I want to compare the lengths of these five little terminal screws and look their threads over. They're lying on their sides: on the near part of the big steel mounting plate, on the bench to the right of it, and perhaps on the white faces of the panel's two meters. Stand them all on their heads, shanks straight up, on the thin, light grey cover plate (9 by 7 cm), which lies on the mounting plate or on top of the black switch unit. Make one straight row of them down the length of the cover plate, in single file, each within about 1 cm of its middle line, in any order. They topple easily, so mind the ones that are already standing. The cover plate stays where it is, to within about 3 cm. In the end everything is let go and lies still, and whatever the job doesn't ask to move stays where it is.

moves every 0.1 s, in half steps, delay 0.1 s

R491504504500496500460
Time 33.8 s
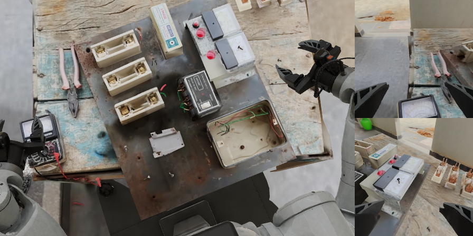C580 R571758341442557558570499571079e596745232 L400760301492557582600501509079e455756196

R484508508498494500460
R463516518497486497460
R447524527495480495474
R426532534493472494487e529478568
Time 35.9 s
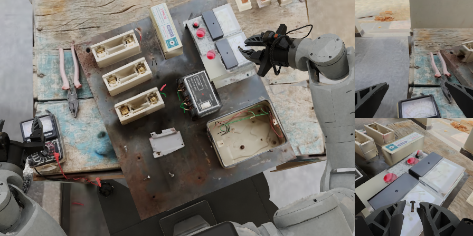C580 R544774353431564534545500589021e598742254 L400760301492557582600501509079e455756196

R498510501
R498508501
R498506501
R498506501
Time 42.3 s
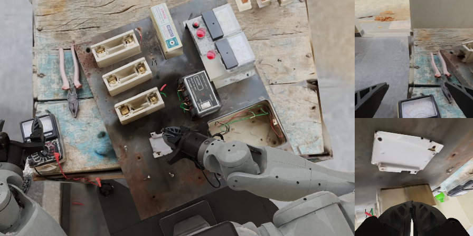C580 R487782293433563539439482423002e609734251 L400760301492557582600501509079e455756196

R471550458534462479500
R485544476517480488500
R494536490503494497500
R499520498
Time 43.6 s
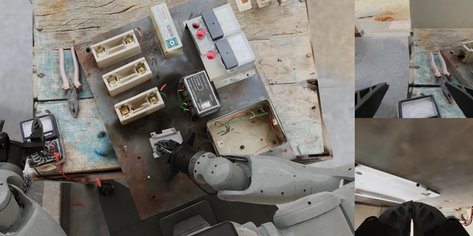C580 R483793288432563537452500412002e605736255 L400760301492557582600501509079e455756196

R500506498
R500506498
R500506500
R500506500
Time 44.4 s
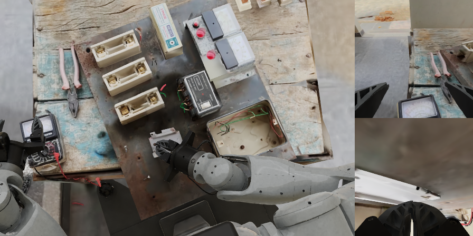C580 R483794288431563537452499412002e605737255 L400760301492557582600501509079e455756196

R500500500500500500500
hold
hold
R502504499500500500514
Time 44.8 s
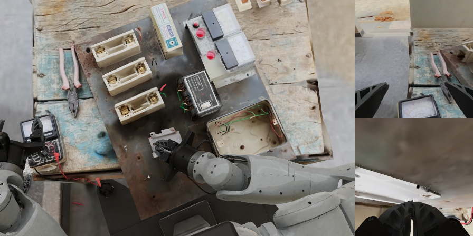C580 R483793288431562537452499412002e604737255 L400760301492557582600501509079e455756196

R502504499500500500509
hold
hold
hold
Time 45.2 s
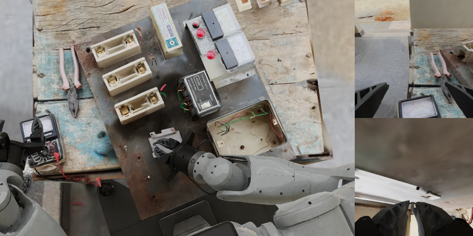C580 R483794288431562537452499412011e605736255 L400760301492557582600501509079e455756196

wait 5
R500496500
R502492499
R505484497
R507478496
R509472496
R510468494
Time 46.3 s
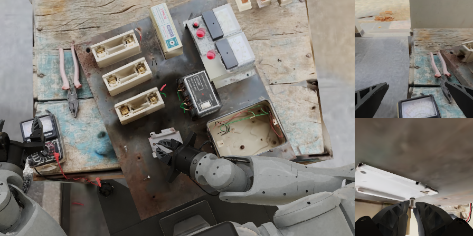C580 R485790287431563537452499412011e607735255 L400760301492557582600501509079e455756196

R511468496500500500510
R513470499498502501510
R530460519489510504505
R545450535480516506500
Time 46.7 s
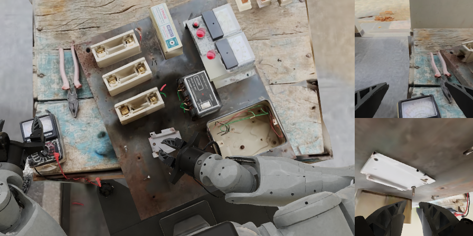C580 R489784287432564536449494414020e611729256 L400760301492557582600501509079e455756196

R562438560473524508500
R575434573467528509500
R583438583465534510500
R587446584462538514500
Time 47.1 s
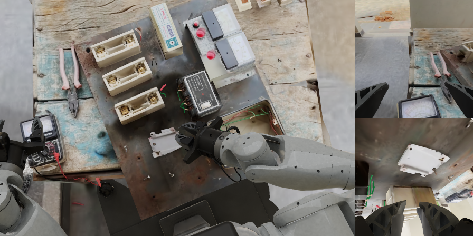C580 R503773300434568532434468432020e620710261 L400760301492557582600501509079e455756196

R587464578464540514500
R589480576465542510500
R594494571460546513500
R599500577458548515500
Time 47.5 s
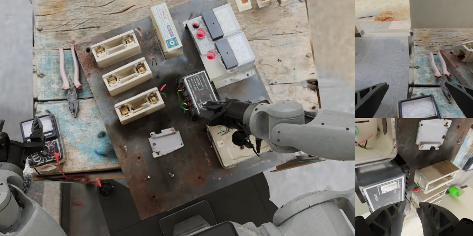C580 R520766315434568532425441471020e623680268 L400760301492557582600501509079e455756196

R605508578455552516500
R600504581458554523500
R599510579455554524500
R597514576453556524500
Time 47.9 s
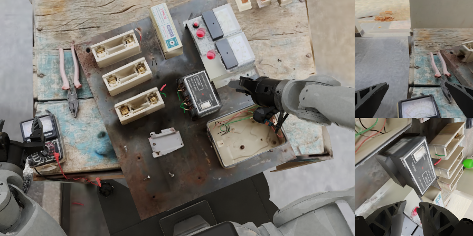C580 R540769329435569532435428524020e620667270 L400760301492557582600501509079e455756196

R594518571454556528500
R592524563452556530500
R592534556450554531500
R587540549449552535500
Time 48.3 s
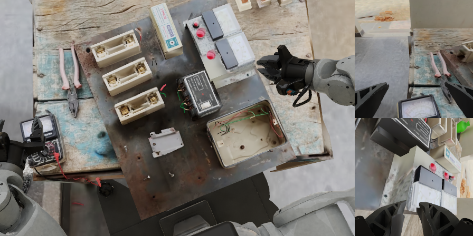C580 R559773342433567533471436571020e622675268 L400760301492557582600501509079e455756196

R585552540444550536500
R579558533444546536500
R569562529446544539500
R563562531446544539500
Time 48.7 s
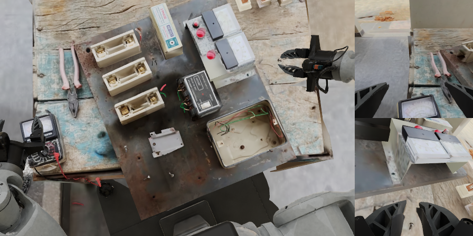C580 R576787346427563527512473596020e622697267 L400760301492557582600501509079e455756196

R535556535458534529500
R510548535472524522500
R487532528487512513500
R479522522499506506500
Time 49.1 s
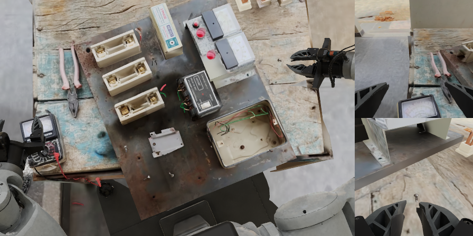C580 R581798351423558525531500595020e614718269 L400760301492557582600501509079e455756196

R483506510
R493502503
R497498503
R497496503
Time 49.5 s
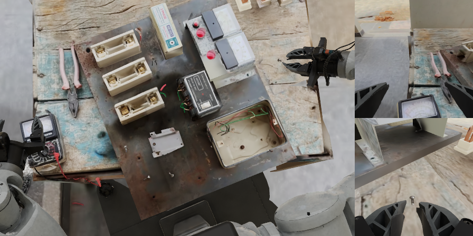C580 R580799352423557527533500595020e611720270 L400760301492557582600501509079e455756196

R496498501
R496498501
R496498501
R498498501
hold
R496500501500496500500
R491504502500492500500
R491504504500492500500
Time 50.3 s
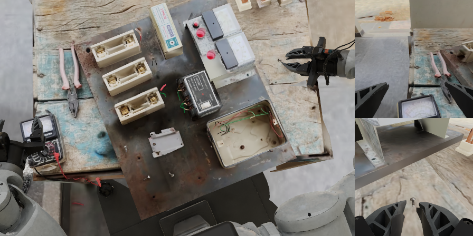C580 R579800352421557523528500596020e609721272 L400760301492557582600501509079e455756196

R493502504
R497504505500498500500
R498510501500496500500
R495510503
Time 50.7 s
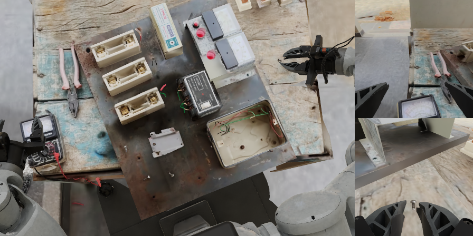C580 R578801352421557521526500597020e607722274 L400760301492557582600501509079e455756196

R497508503
R500506500
R500506500
R500506500
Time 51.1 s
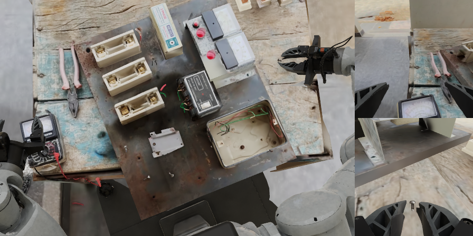C580 R577802353420557521526500597020e605723276 L400760301492557582600501509079e455756196

R500506500
R500506500
R500508498
R500500500
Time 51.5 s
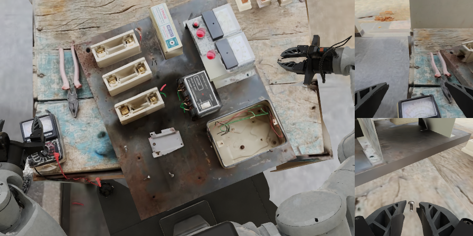C580 R576802353420556521526500597020e604724277 L400760301492557582600501509079e455756196

R500500500500500500500
hold
hold
hold
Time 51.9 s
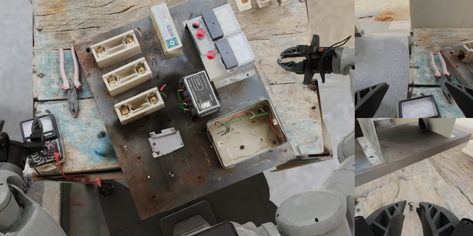C580 R576802353420556521525499597020e604724277 L400760301492557582600501509079e455756196

hold
R502502500500500500494
R500502500500500500494
R500500500500500500490
R500500498500500500492
R500500498500500500494
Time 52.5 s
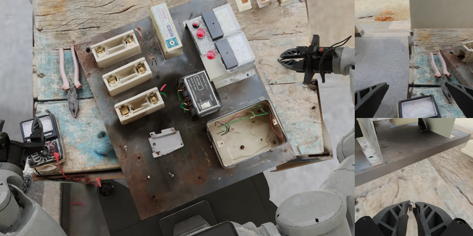C580 R576802353420556521525499597005e603724277 L400760301492557582600501509079e455756196

R502502500500500500495
R502500500
hold
hold
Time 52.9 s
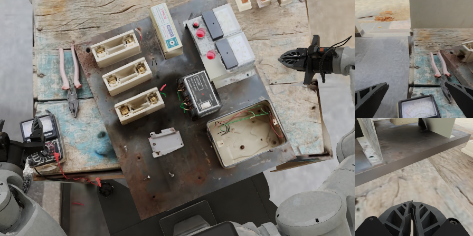C580 R577802353420556522526499597002e603724277 L400760301492557582600501509079e455756196

hold
R500490498500500500504
R500480500
R500462500
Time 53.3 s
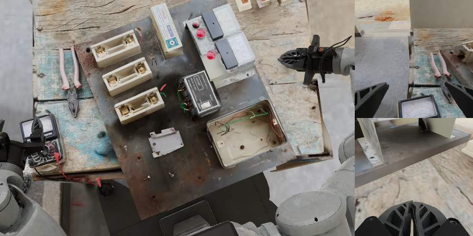C580 R577800353420556521526500597002e606723275 L400760301492557582600501509079e455756196

R500450500
R502458499
R500470498
R498484500
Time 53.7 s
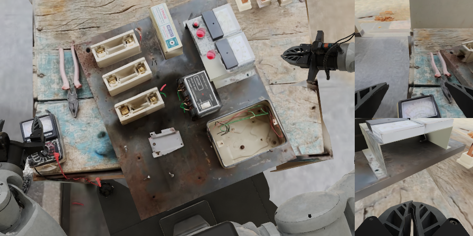C580 R576792353420556521526500597002e611719272 L400760301492557582600501509079e455756196

R500494500
hold
R500496502
R499496504
R499496504
R500498502
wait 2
R495494495503496497500
R492488490505494495500
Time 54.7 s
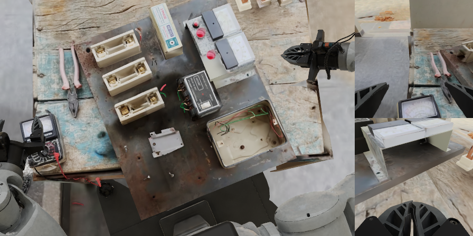C580 R576791353420557522525498597002e614716270 L400760301492557582600501509079e455756196

R478476470515482487500
R465468455525470481500
R448460430533456475500
R439456420538450470500
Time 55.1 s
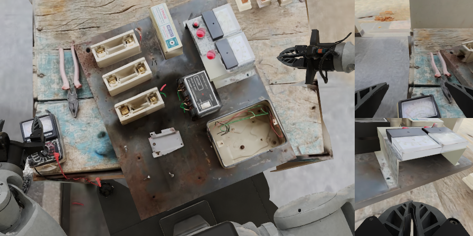C580 R569784347424562519506477597002e620702267 L400760301492557582600501509079e455756196

R423458414544446471500
R417466415549444476500
R413478416550444479500
R409478425553446484500
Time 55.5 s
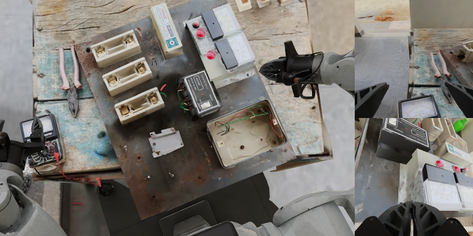C580 R553775333430569518464444575002e623677269 L400760301492557582600501509079e455756196

R400474436559450487500
R398474445562454490500
R394478444562454490500
R396482445563456486500
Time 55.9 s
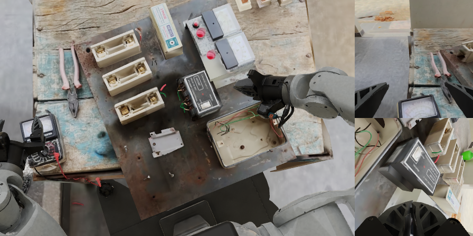C580 R533771323431567526437426524002e622674269 L400760301492557582600501509079e455756196

R397490441559458483500
R400498438557460483500
R403506438554464482500
R408510437548468480500
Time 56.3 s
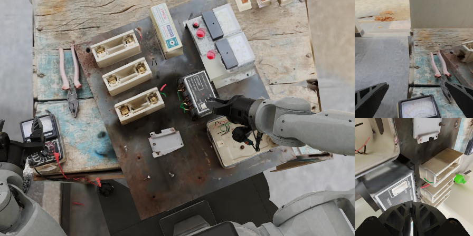C580 R515772312434566535425441470002e623694265 L400760301492557582600501509079e455756196

R409520433546470480500
R408530427545468476500
R412544420539468472500
R414548420538468470500
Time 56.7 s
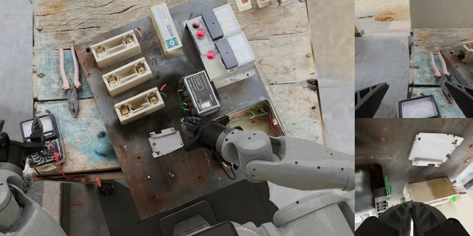C580 R498779299439566544427474436002e615723256 L400760301492557582600501509079e455756196

R433558433529474474500
R447558446521480482500
R475550474511490490500
R489536487
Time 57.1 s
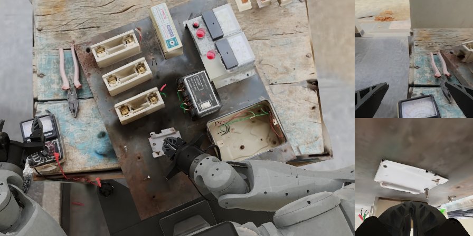C580 R488790289442567546435496424002e605737254 L400760301492557582600501509079e455756196

R498518500
R499506498
hold
hold
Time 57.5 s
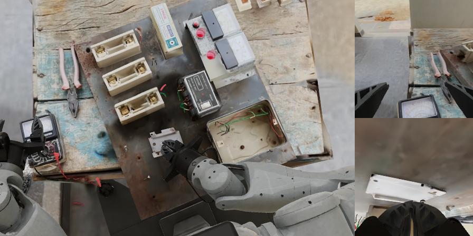C580 R488792289442567546435497424002e604738254 L400760301492557582600501509079e455756196

R499504498
R499508498
R500512498
R500508500
R500506500
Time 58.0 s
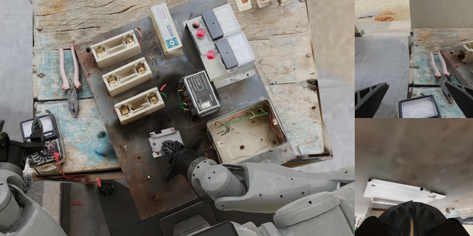C580 R488793289442567546435497424002e604738254 L400760301492557582600501509079e455756196

R500504500
R500504500
R500504500
R500506498
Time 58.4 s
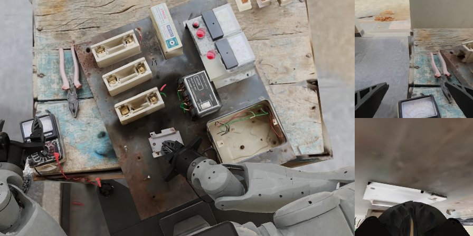C580 R488794289442567546435496424002e603738254 L400760301492557582600501509079e455756196

R500508498
R500500500
hold
hold
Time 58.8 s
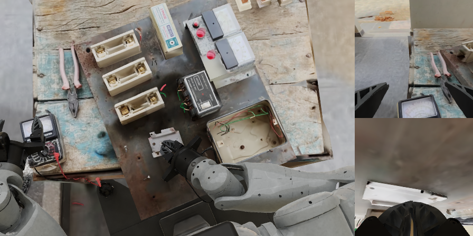C580 R487794289442567546435497424002e603738254 L400760301492557582600501509079e455756196

hold
hold
R500502500500500500514
R500502500500500500509
hold
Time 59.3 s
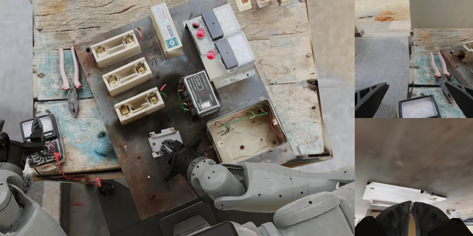C580 R487794289442567546435497424011e603738254 L400760301492557582600501509079e455756196

hold
hold
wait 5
R500496498 L510502500499506496460
R502492499 L519506498499514494460
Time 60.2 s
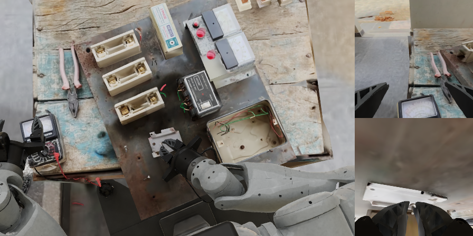C580 R487794289442567546435497424011e604738254 L401760301494557582600500507064e453755196

R505484495 L537512498497528487460
R508478494 L556520497492540480475
R508472492 L573526495485554476488
R510470492 L590528492482566473500
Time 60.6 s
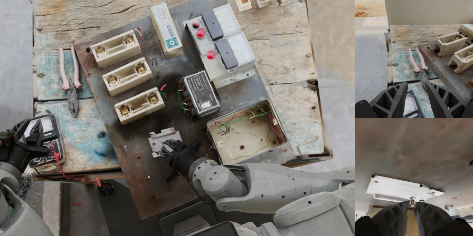C580 R489790288442567546435497424011e605737254 L414763300527560576596485478021e443752195

R510470492500500502509 L596528485478570479500
R510470494502500500509 L601528482479570483500e392440514
R512454519509492498506 L604524477482570488500e387426517
R513438542513482497500 L600530468481572495500
